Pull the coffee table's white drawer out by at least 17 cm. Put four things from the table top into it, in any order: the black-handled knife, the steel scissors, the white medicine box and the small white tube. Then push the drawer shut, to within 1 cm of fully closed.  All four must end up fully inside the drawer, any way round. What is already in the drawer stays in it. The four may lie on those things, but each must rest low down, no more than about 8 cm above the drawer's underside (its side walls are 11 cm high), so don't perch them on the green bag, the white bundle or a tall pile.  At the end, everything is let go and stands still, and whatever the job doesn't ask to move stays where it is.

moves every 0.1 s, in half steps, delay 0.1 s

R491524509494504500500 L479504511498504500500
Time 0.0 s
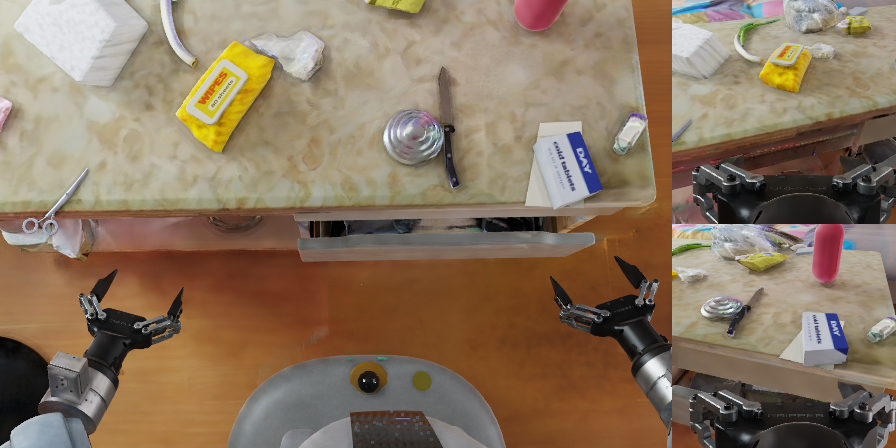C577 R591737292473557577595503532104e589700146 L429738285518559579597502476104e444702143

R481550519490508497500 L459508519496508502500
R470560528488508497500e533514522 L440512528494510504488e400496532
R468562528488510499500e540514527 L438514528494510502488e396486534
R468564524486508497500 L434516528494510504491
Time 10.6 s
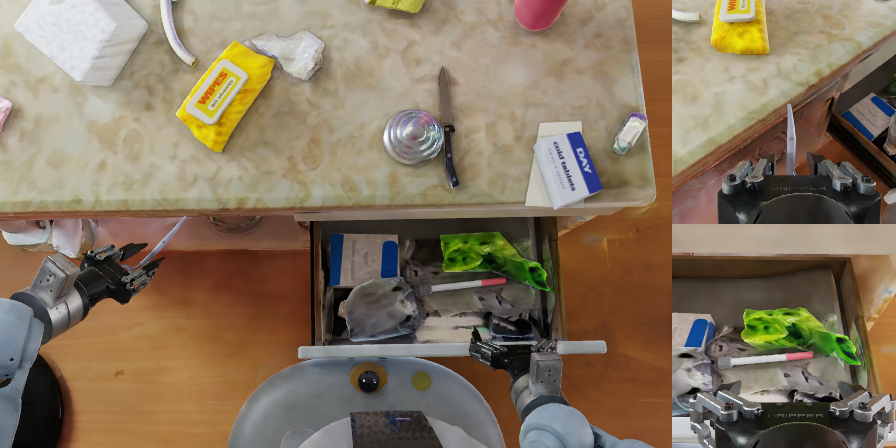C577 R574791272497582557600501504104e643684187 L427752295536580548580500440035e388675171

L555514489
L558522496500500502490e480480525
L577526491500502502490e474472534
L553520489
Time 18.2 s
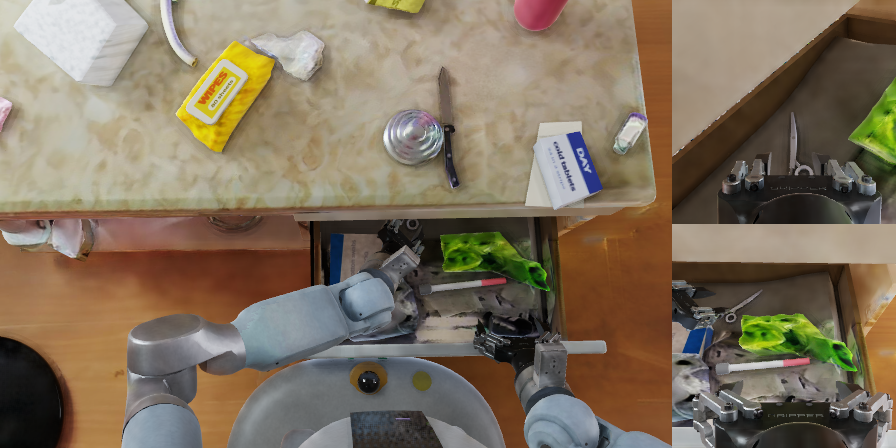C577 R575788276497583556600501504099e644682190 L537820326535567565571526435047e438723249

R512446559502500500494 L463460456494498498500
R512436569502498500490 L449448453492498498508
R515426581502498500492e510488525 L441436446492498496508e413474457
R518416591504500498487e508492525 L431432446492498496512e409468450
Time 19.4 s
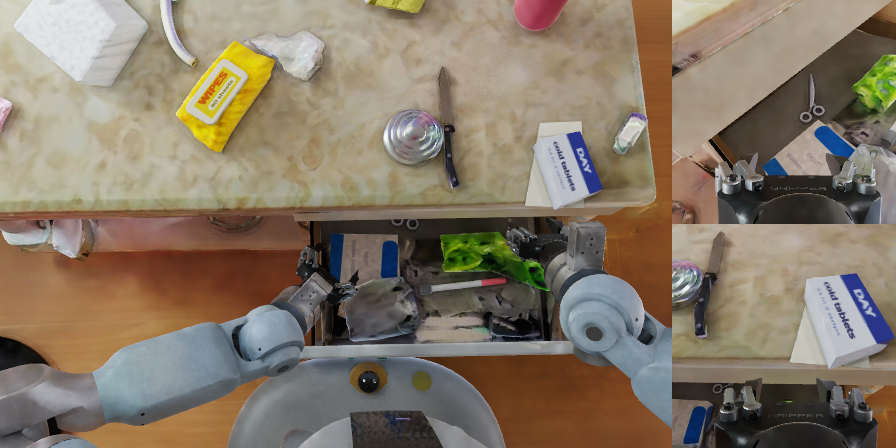C577 R577755314497583556600500505060e645686209 L500794302535576555576512436077e396702231

R445478551500500502491 L438464490494498498507
R441480548502500502493 L438462492494498498505
R437482544502498500490e465540578 L436462494496498498509
R435488540500498500491e467526584 L436462494496498498508
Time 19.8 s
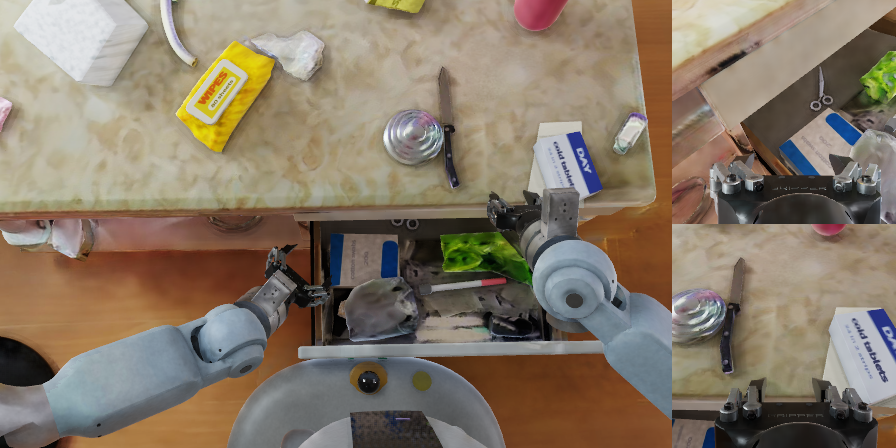C577 R565750324496583556600500506049e636700223 L485787299535578552577507436085e386689225

R435490540502498500494 L436464494494498500505
R432492538500500502491 L436464494496498500508
R434492536500500500492e455520577 L436464494496498498507
R440490536500500500494e465502578 L440468492494496498505
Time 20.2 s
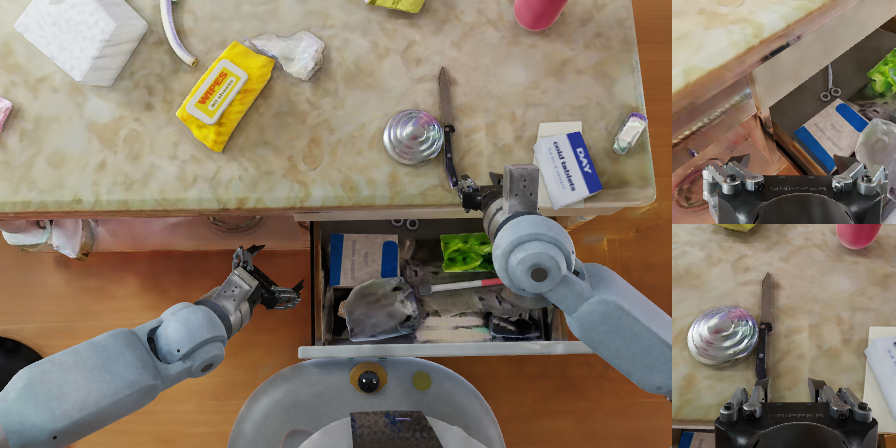C577 R554748330496582556600500506040e629706235 L474782297535580549578504437094e380677220

R462494526 L462476500
R483498513 L472480500500500500507
Re519470521 L472482496498500498507
Re527458524 L466482500498498500506
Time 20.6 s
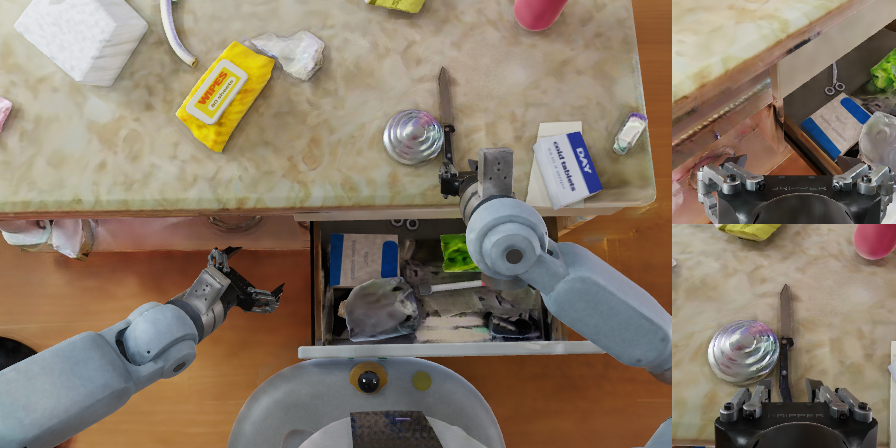C577 R547747334496583556600500506036e625706245 L466778295535581547579502438100e377668216

R504498502 L476484501
L482486501
Re517468517 L486490501498500500500
Re522456525 L488492501
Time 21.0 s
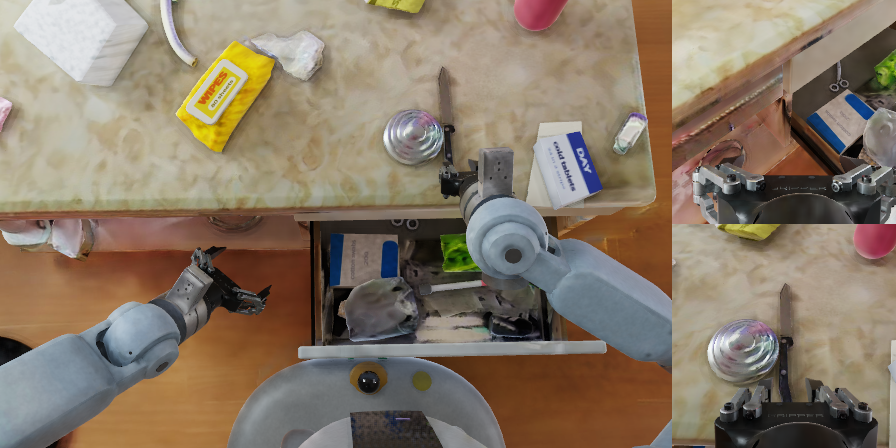C577 R547748334496583556600501506036e628700248 L461775294535582546579500439103e376662214

R504498502 L490492503
L490492501
Re517460521 L492492503
Re520450525 L490492503500498498500
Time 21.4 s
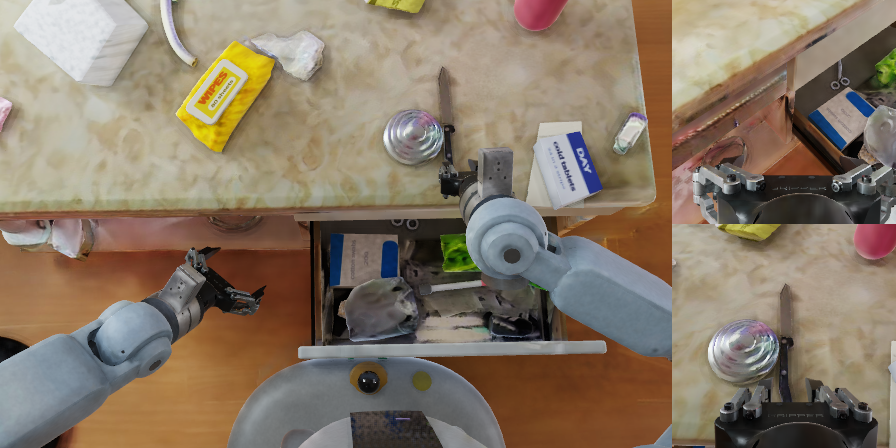C577 R547747334496583556600500506036e630697250 L459774294535582545579500439103e375660213

R504498504 L494494504
L496496504
hold
hold
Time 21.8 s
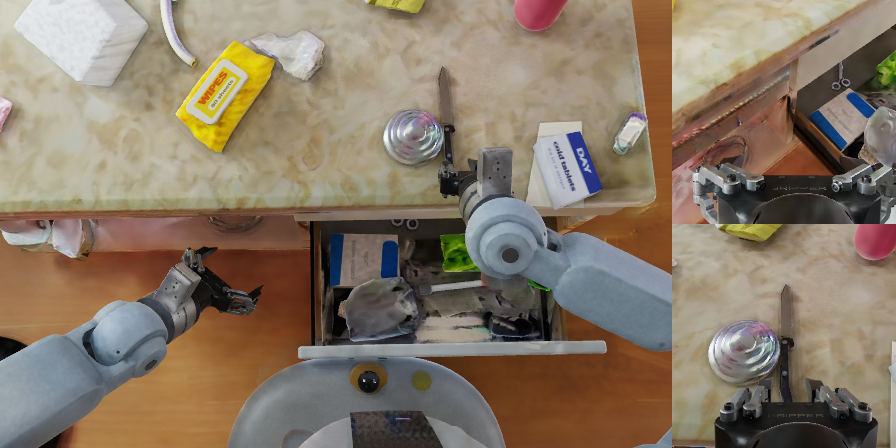C577 R547747335496582557600500507036e632693253 L458774294535582545579499439103e375659212

hold
hold
hold
hold
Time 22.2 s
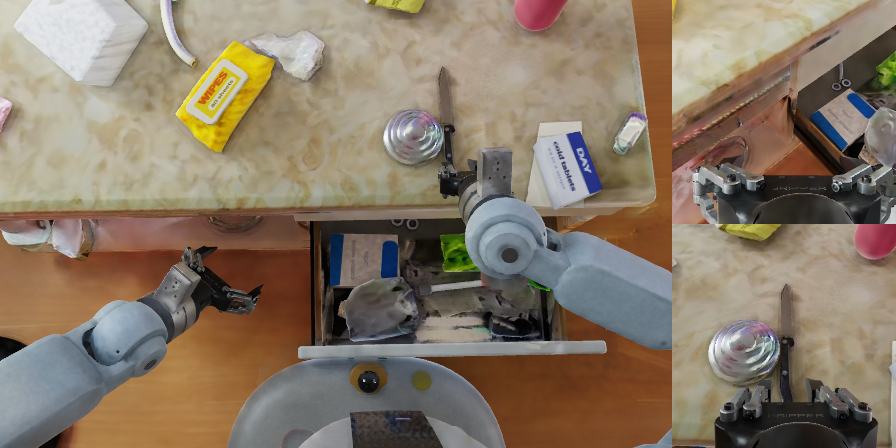C577 R547747335496582556600500506036e632692254 L458773294535582546579500439103e375659212

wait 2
R499518510
R497536520
R497548520
R499548516e495498510
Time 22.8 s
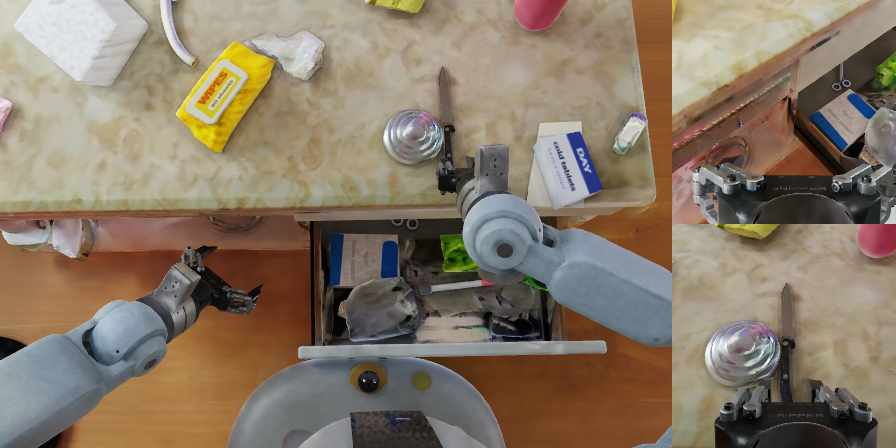C577 R546752338496582557600500506036e631692254 L458773294535582546579500439103e375659212

R501538512e499490512
R503524512
R502510508502500500463
R498504502500500500463
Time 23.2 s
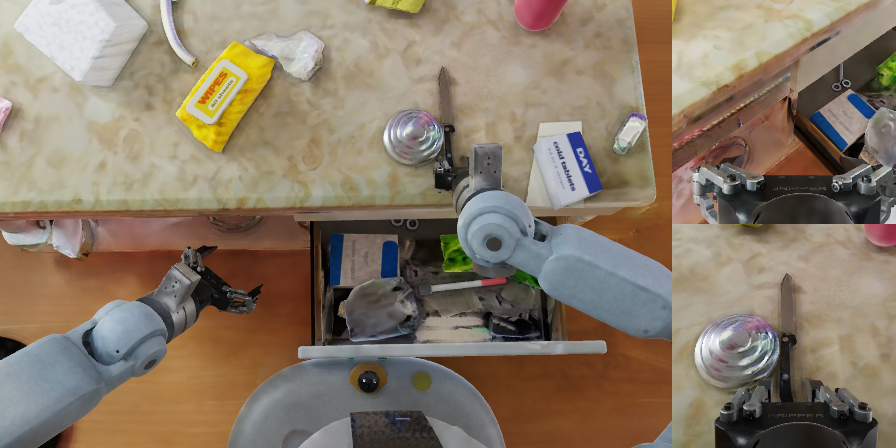C577 R547758340496582557600500506026e630692256 L458773294535582546579500439103e375659212

R498502500500500500474
R500502498500498500480
R500502498500498500480
R500502498500500498480
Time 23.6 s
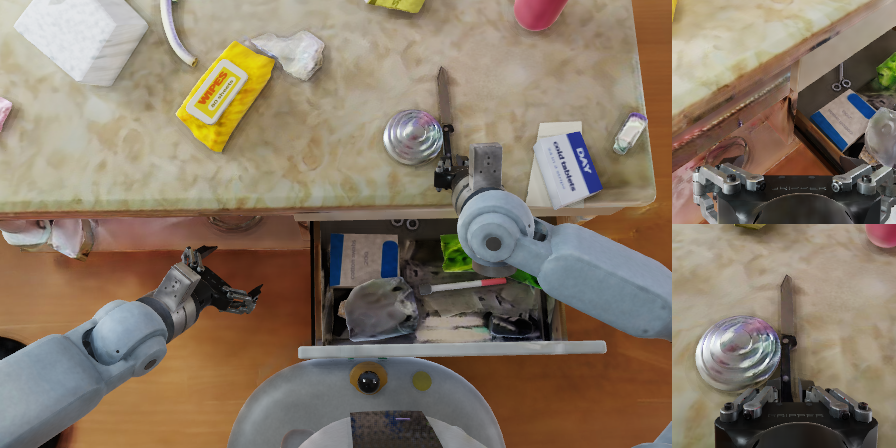C577 R546758340496582557600501507020e630692256 L458773294535582546579500439103e375659212

R498488496
R496474494
R498446496
R500428498e513464515
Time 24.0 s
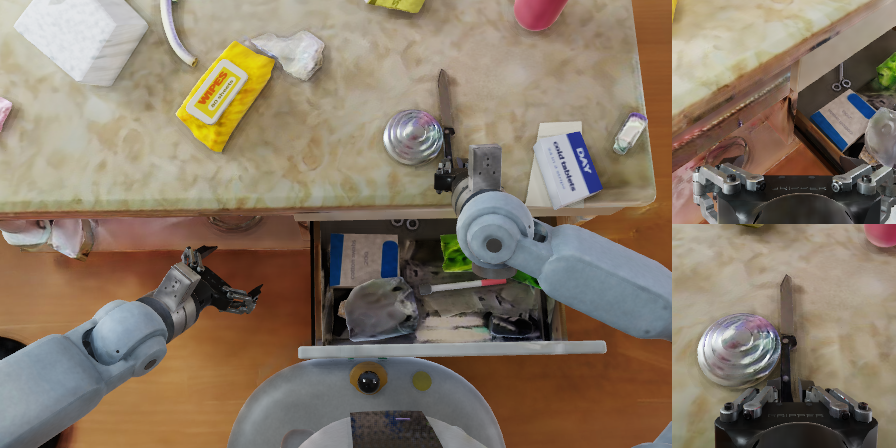C577 R547754338497583556600500506020e631691256 L458773294535582546579500439103e375659212

R498448502e511470513
R498476504
hold
R500496502
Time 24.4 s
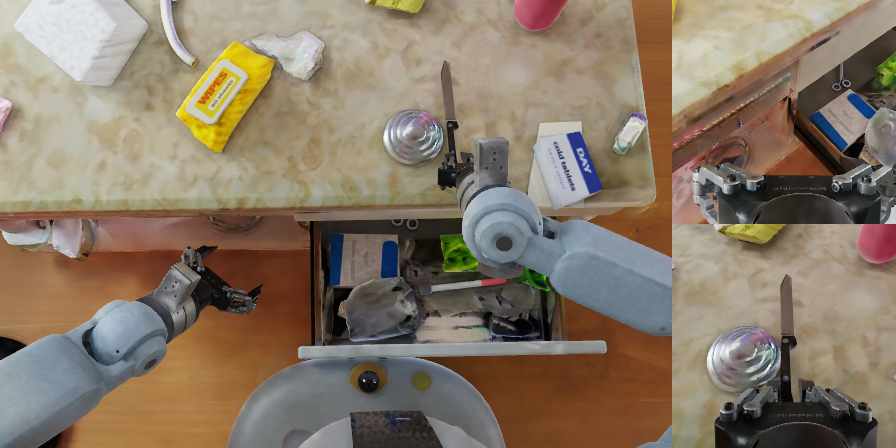C577 R546748338496582557600500507020e633687257 L458773294535582546579500439103e375659212

R500496502
R500496502
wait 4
R502496474498488500490
R501492448498478500490
R500490428496472498490
R495490422496468498490
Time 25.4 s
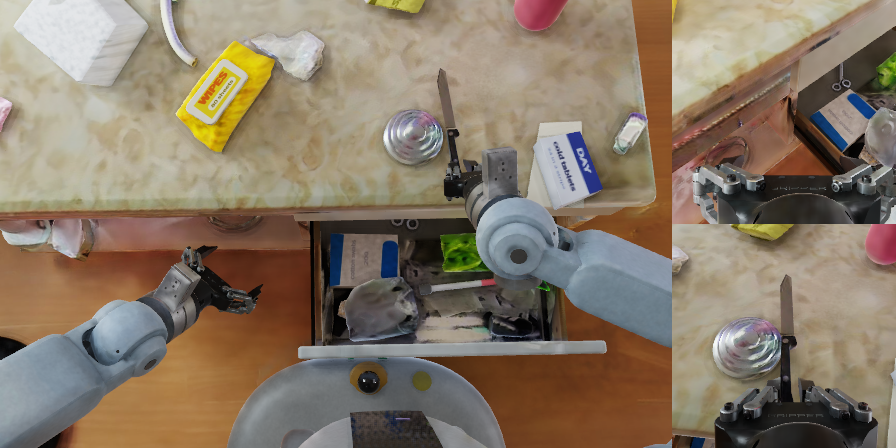C577 R547747332491583555599500516020e637683253 L458773294535582546579500439103e375659212

R496492440498474500490e536450468
R498494438496476500490e534448468
R498488432496472498490
R500490440498476498490
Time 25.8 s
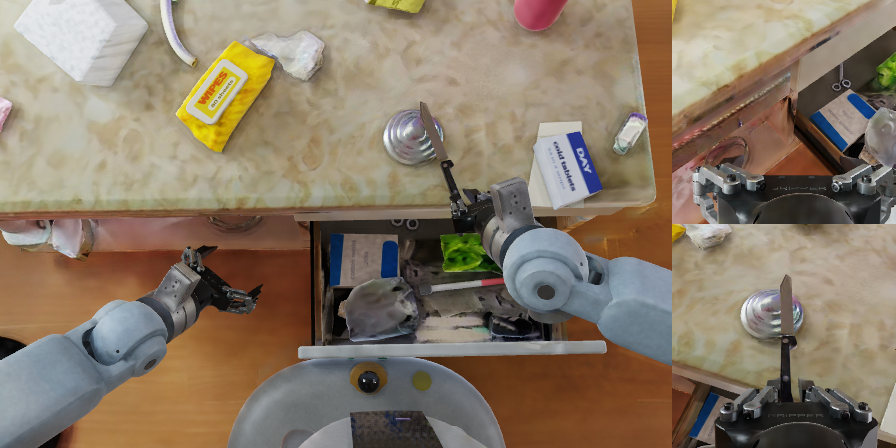C577 R546745319481584551594500535020e644674246 L458773294535582546579500439103e375659212

R498490440498476498490
R498492430496470498490
R498494438496476500490
R500496438496476500490
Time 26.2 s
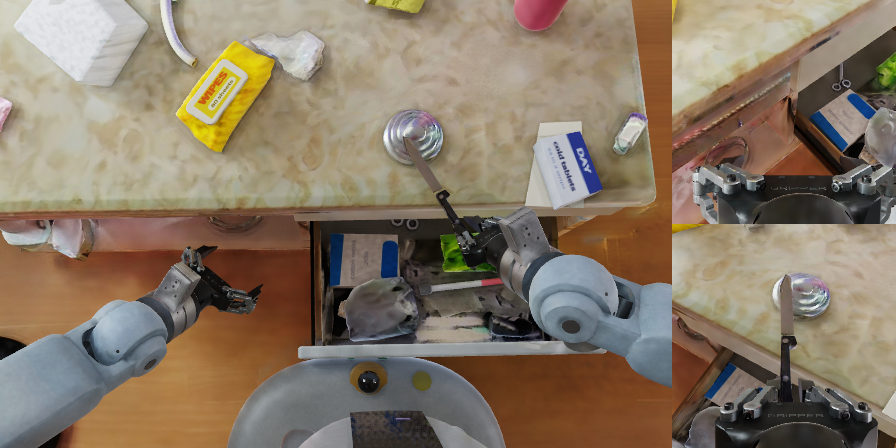C577 R546743307473585545585499552020e649666237 L458773294535582546579500439103e375659212

R498496428496470498490e519448457
R502498442496476498490e512456469
R499504448496474498490
R499514444496468498490
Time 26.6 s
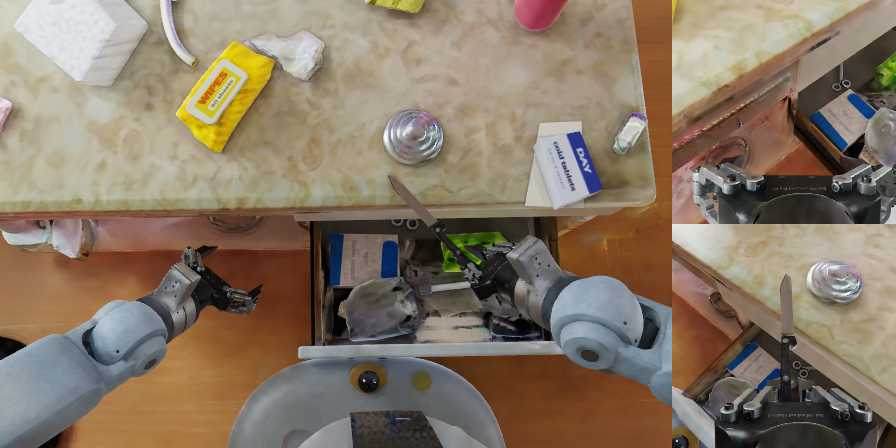C577 R546742294465586537572500569020e653657229 L458773295535582546579500439103e375659212

R499540444496474496490
R499558454498484494490
R496554462496490496490
R496560474496492498490
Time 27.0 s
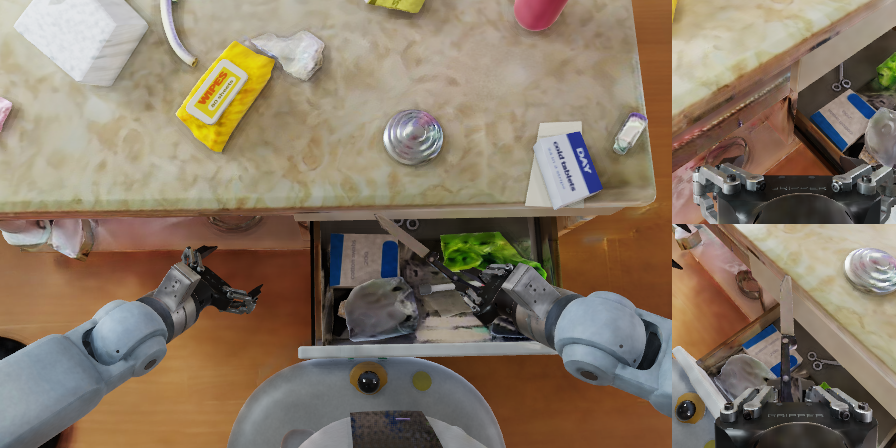C577 R545750284463588531562498579020e653656228 L458773295535582546579500439103e375659212

R495570490498492496490
R497582488496494496490
R500554494
R502556494498496496490
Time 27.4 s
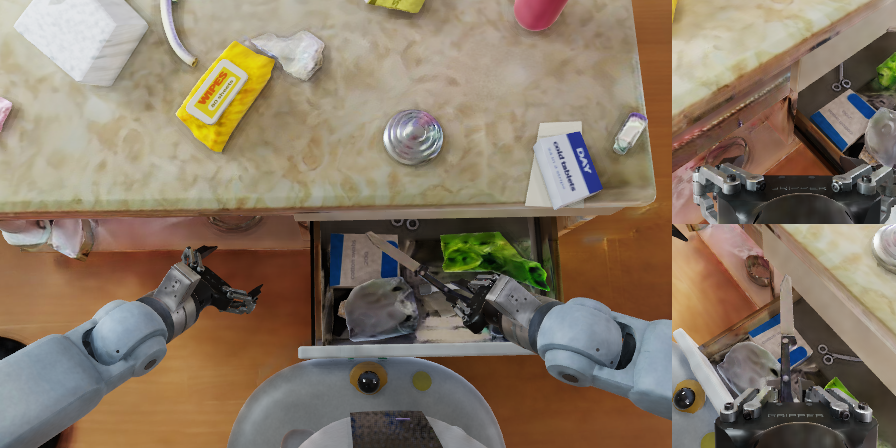C577 R544763283464589529558498581020e651661234 L458773295535582546579500439103e375659212

R496566498500494496490
R496580494498494496490e481532545
R502554496e486516533
R503552508500500494490
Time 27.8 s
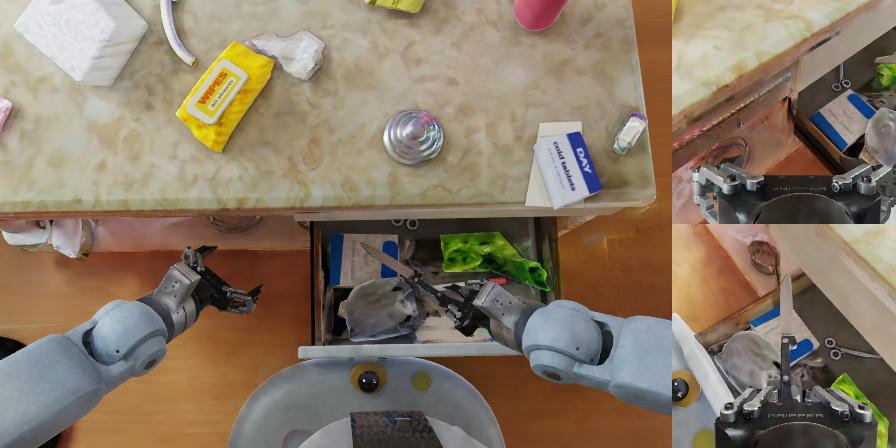C577 R543775282464589527555497583020e648667239 L458773295535582546579500439103e375659212

R499562520502504494490
R499562512500504496490
R503558514498518496490
R503558524500532496490
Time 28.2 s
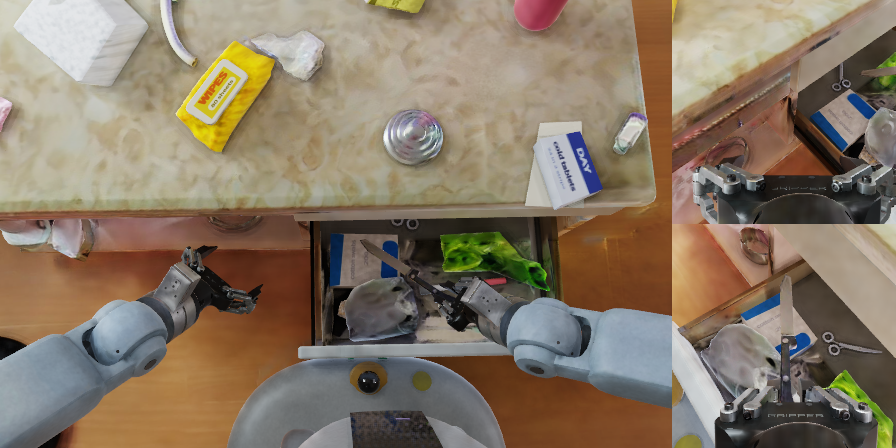C577 R543785286469590531560494579020e644674245 L458773295535582546579500439103e375659212

R496558530502538496490
R500558534502538494490
R498556536502536494490e454562531
R500556540502538496490e452560529
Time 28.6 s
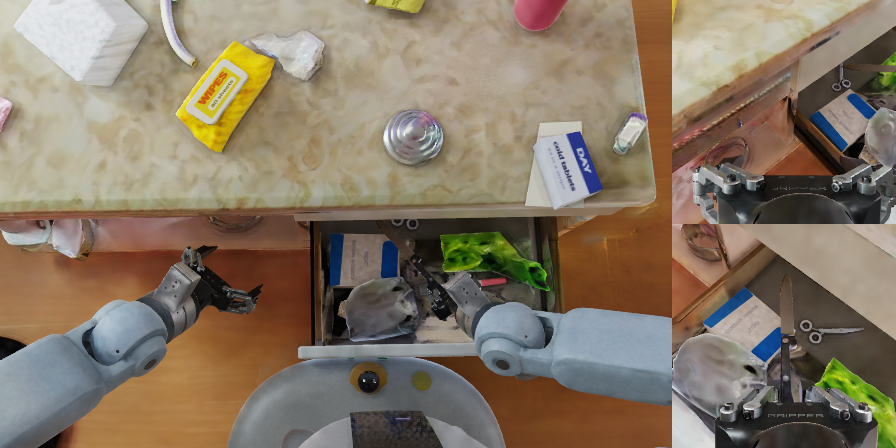C577 R543796293482590539579490560020e637686250 L458773295535582546579500439103e375659212

R499556542502538496490
R501556542500538494490
R501554542502536494490
R501554542502538494490
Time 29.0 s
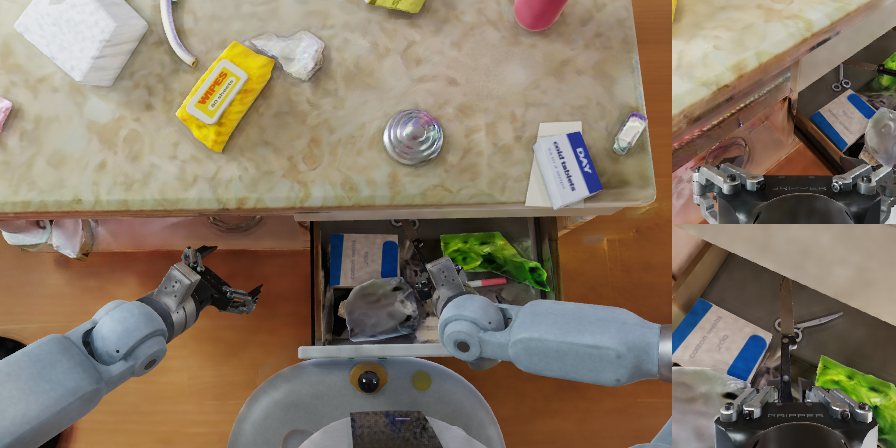C577 R542806302495590544592487537020e626699254 L458773295535582546579500439103e375659212

R504560536502538494490
R500558538502538496490e434566490
R504562530500526496490e447554487
R502562526500516498490
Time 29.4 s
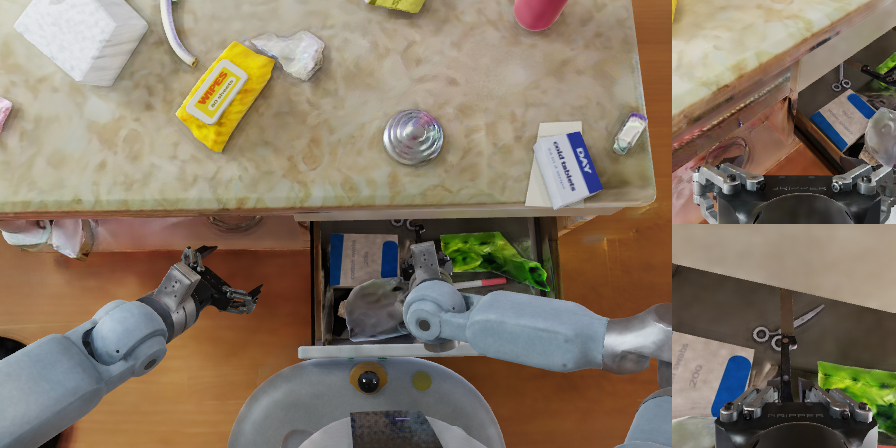C577 R542817310508589545598484514020e615709254 L458773295535582546579500439103e375659212

R507558520500508498490
R503554516
R503544512
R504534506
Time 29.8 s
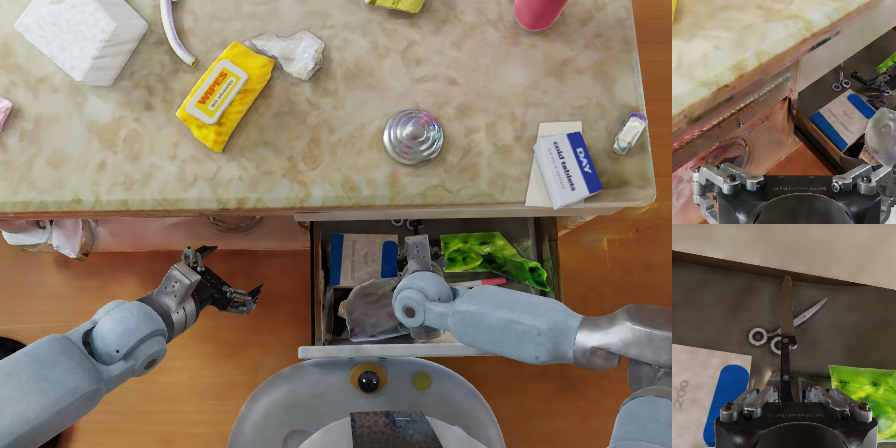C577 R542827314510589545598484510020e609714254 L458773295535582546579500439103e375659212

R502518502500500498514
R500508498500500498511
R498504496498500500510
R500504496
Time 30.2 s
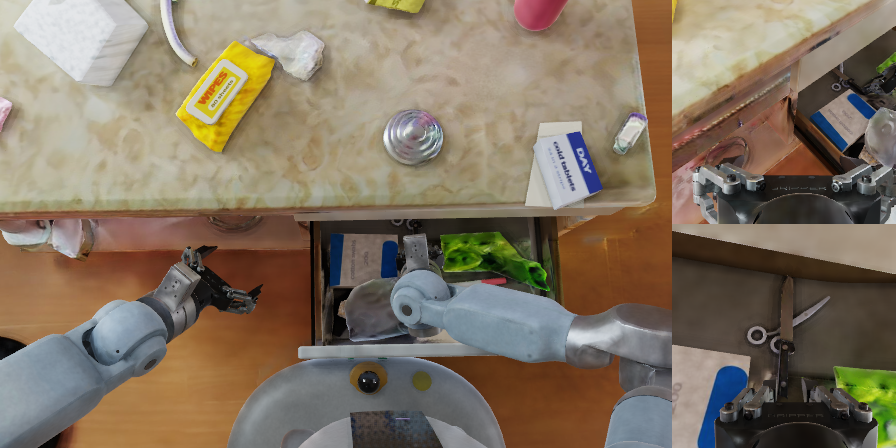C577 R542829314511589545598483510029e607715254 L458773295535582546579500439103e375659212

R500504498e501506490
R502502498e501506490
R500502496
R500484492
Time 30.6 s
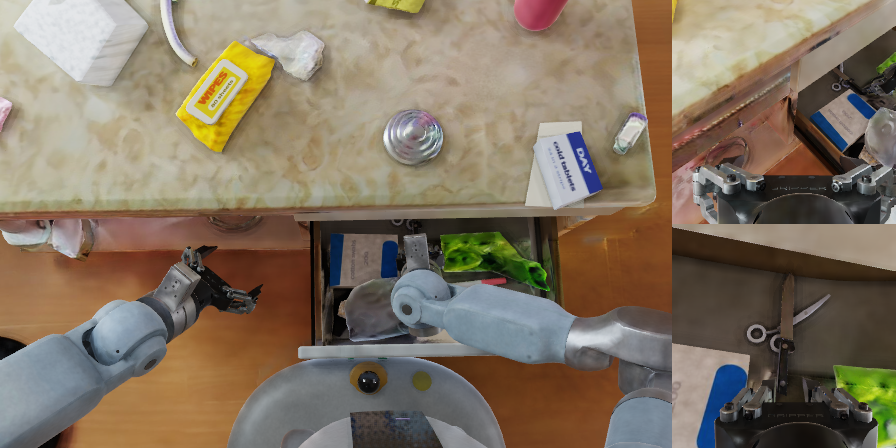C577 R542830314511589544598483510030e608715253 L458773295535582546579500439103e375659212

R501468490
R501444482
R499428478
R495450488
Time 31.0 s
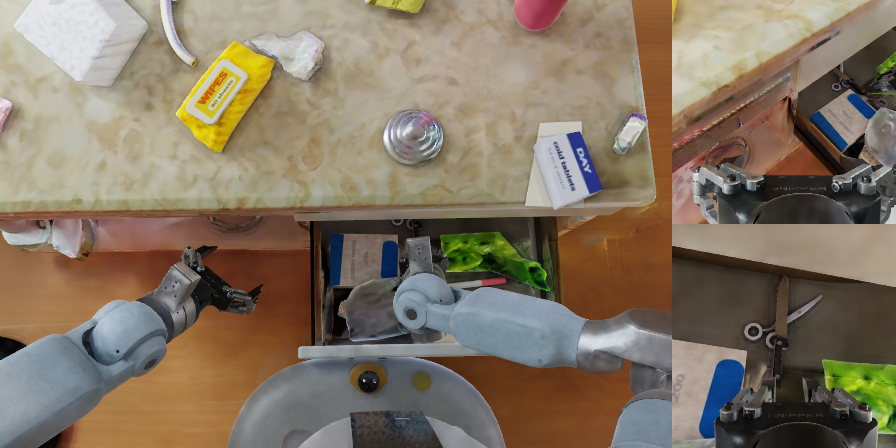C577 R544822311512589544598482510030e611714253 L458773295535582546579500439103e375659212

R490480497e507502488
Re501506488
hold
hold
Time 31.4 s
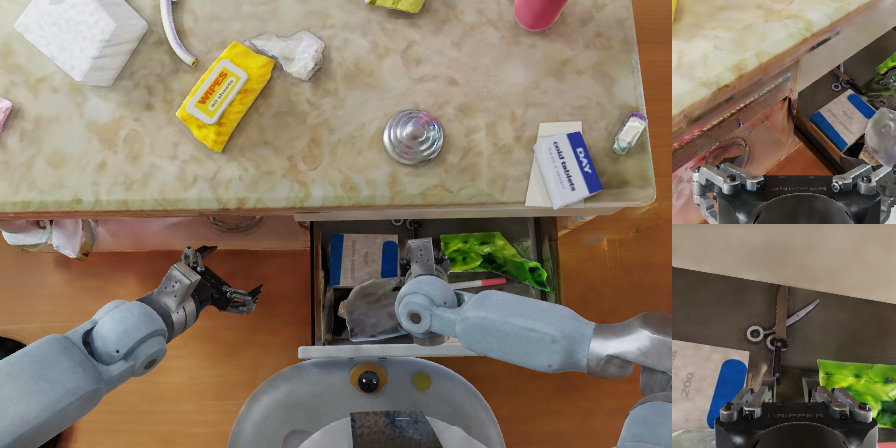C577 R543818310511589544598483510030e613713251 L458773295535582546579500439103e375659212

hold
hold
hold
hold
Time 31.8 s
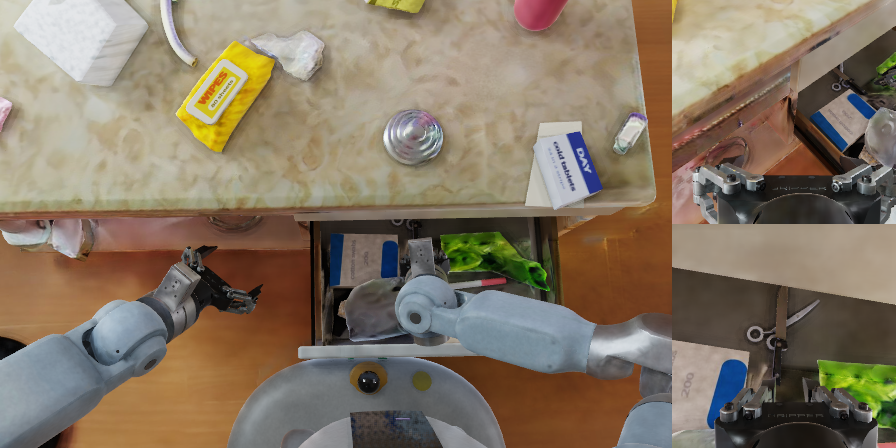C577 R543818310511589544598483510030e614712251 L458773295535582546579500439103e375659212

hold
R506480494
R513458489502502500500
R534436494506508502500
R552426501508514504500
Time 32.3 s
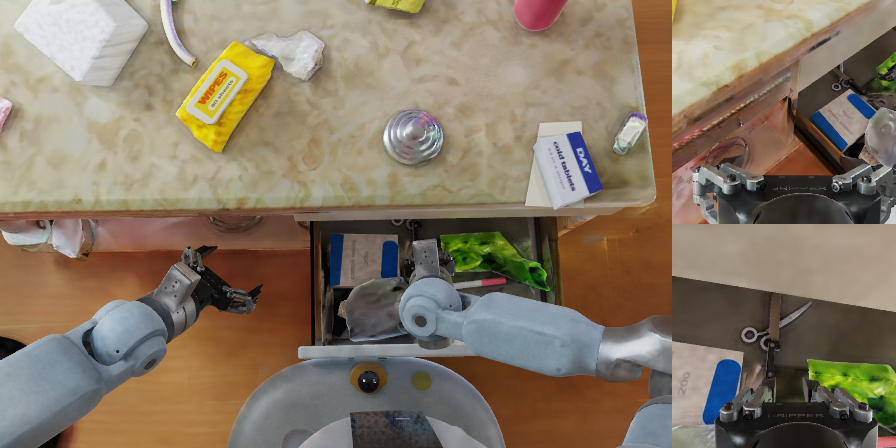C577 R546811309512588546598483508030e618710249 L458773295535582546579500439103e375659212

R568418506508516502505
R566412504506516504505e559464460
R564410504508516504506e559460456
R566410500508516504500
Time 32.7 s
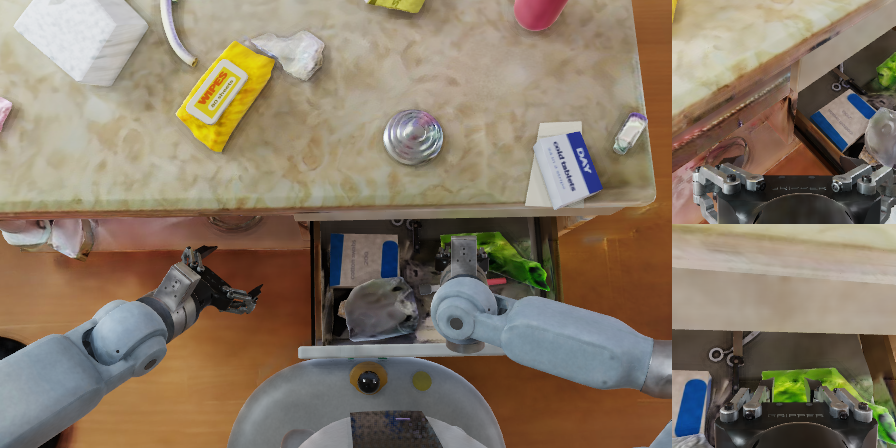C577 R562794310516586549599484495035e630701243 L458773295535582546579500439103e375659212

R564410496508514504505
R566408500508516502500
R564408498508516502505
R562406498508516504500e545440459
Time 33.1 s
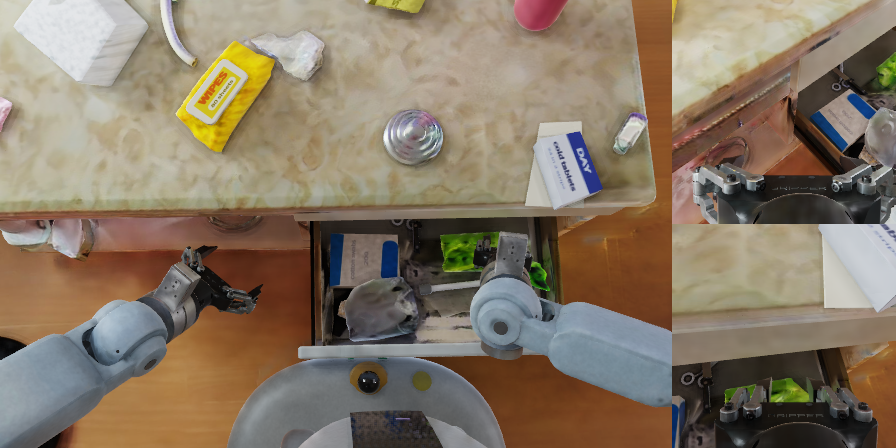C577 R576776309521584551598486483040e640690236 L458773295535582546579500439103e375659212

R566406498508516504500e545434457
R564408496508516504500
R566408500510516503505
R566408504510516503505
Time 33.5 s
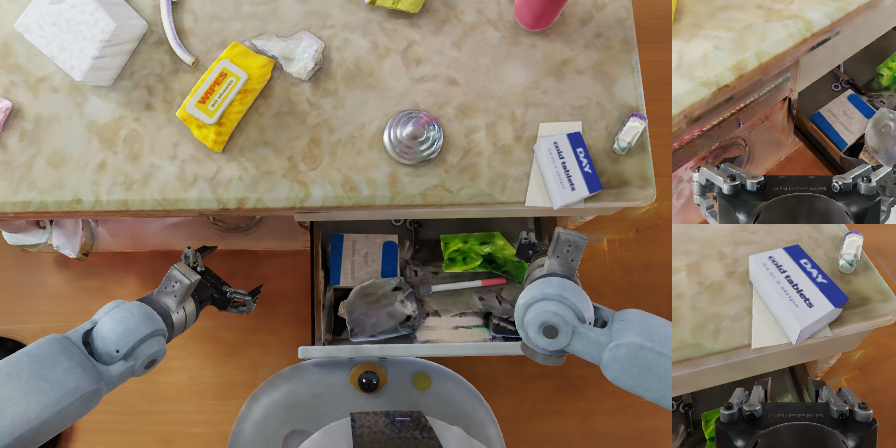C577 R590758309525581552595490470043e648675229 L458773295535582546579500439103e375659212

R571416524510516503507
R574422543512518503500
R563446556510518503506
R550468561508516500500
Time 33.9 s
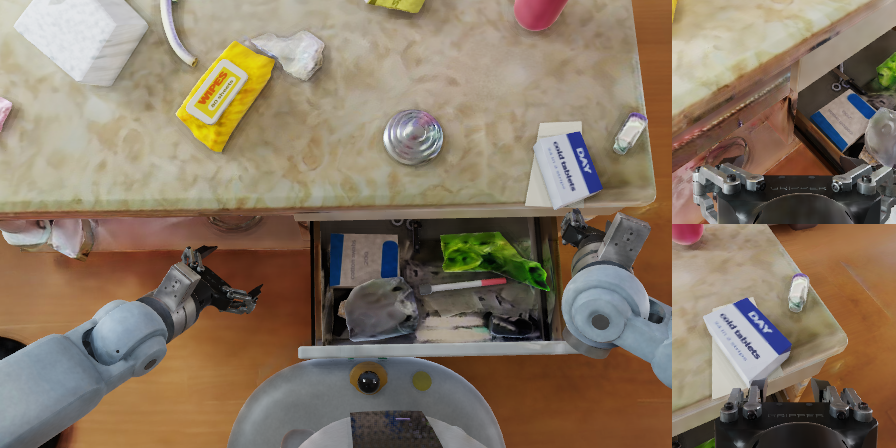C577 R604744315530579554591494459050e652663225 L458773295535582546579500439103e375659212

R546482563508514500500
R530490540506510502500
R525498544504508502500
R524504558504510502500
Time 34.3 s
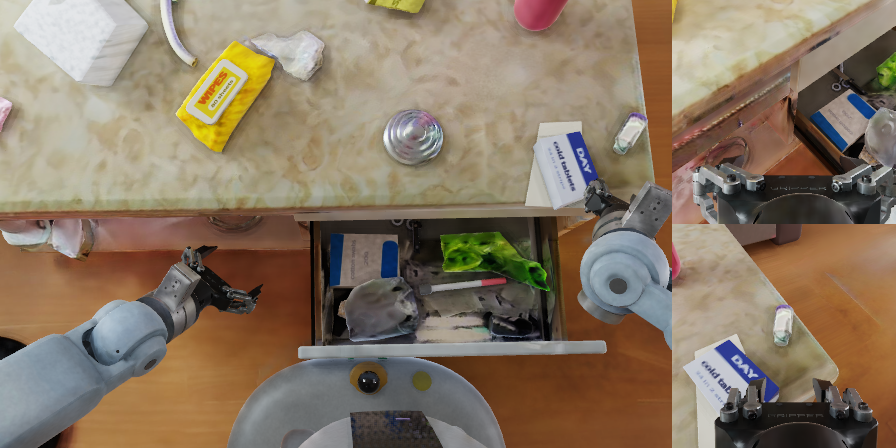C577 R610742324533577554588496452052e652665227 L458773295535582546579500439103e375659212

R530502566506512500500
R523502546504508500500
R520502537502506500505
R518502537502506502505
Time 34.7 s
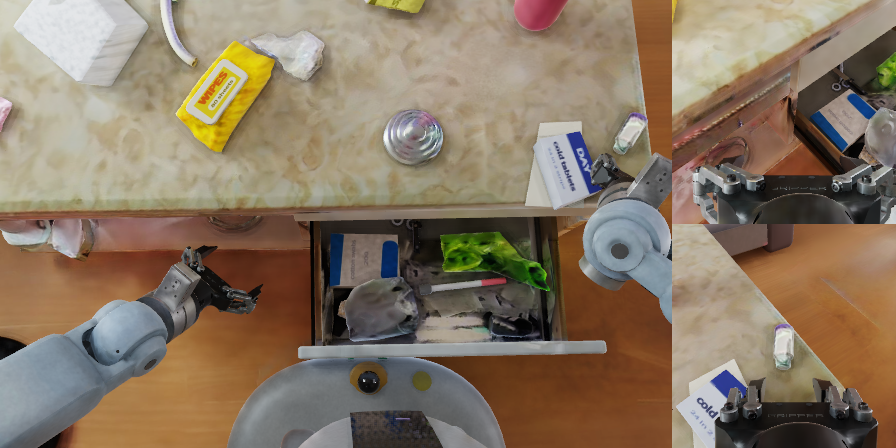C577 R614742334536576555585498447053e650669230 L458773295535582546579500439103e375659212

R516502535502506502500
R514502529502506500500
R509502523
R509500519502502500500
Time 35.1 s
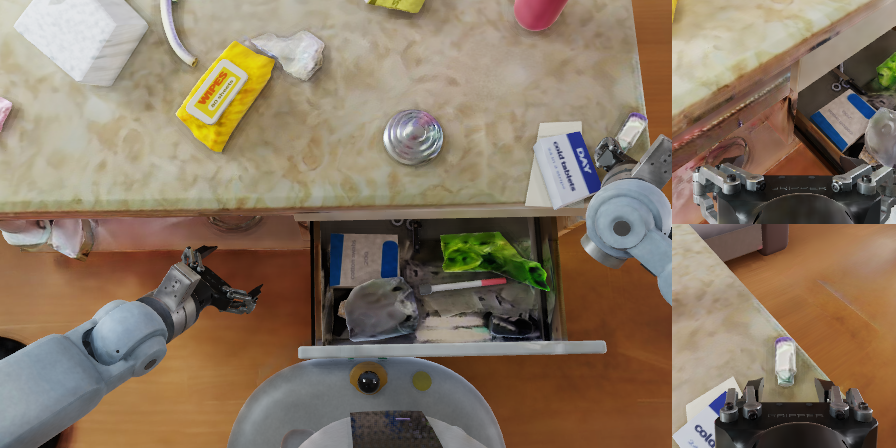C577 R616743339537575554583499445057e649672233 L458773295535582546579500439103e375659212

R509500517
R505500514502502502500
R503500514
R505500514502504500500
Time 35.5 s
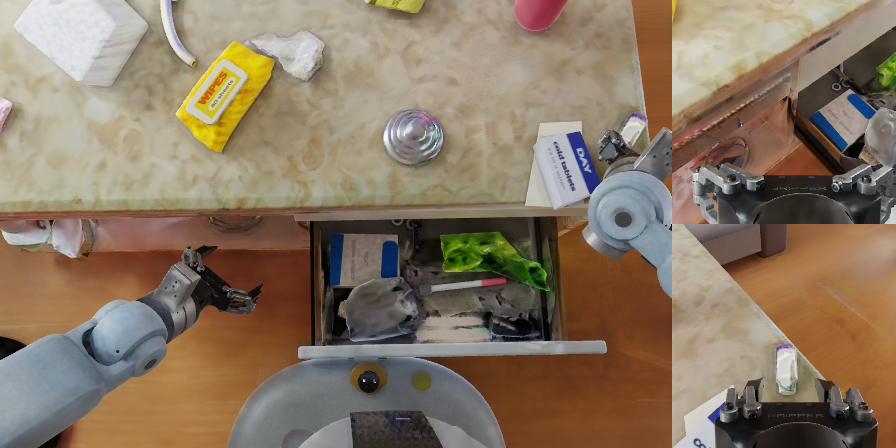C577 R618743342537575554583500444057e648673234 L458773295535582546579500439103e375659212

R505500512
R503500508
R502500504
hold
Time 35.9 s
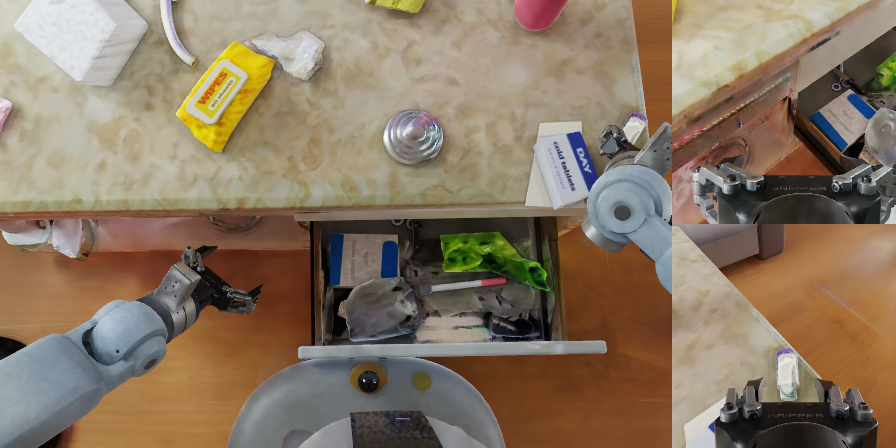C577 R618743344538575554582500443057e648674235 L458773295535582546579500439103e375659212

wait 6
R507518512
R517536523
R524556528
R526564528
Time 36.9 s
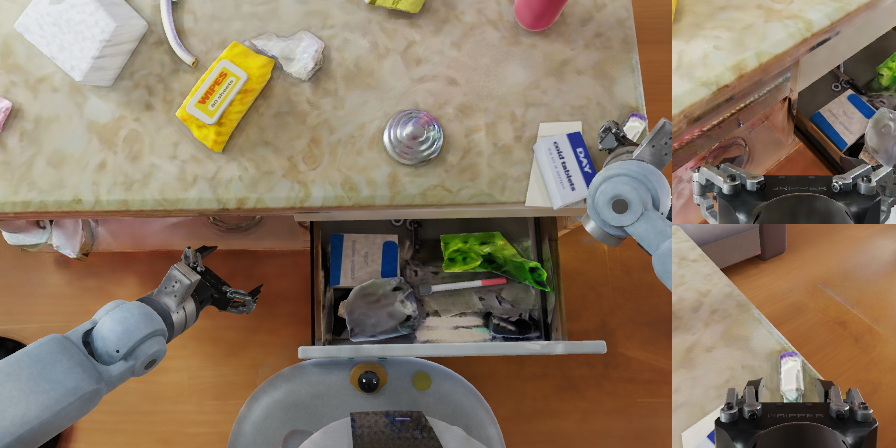C577 R621748349538574555582500443057e647676236 L458773295535582546579500439103e375659212

R517544515
R515532509
R513532513
R510526507498500500460
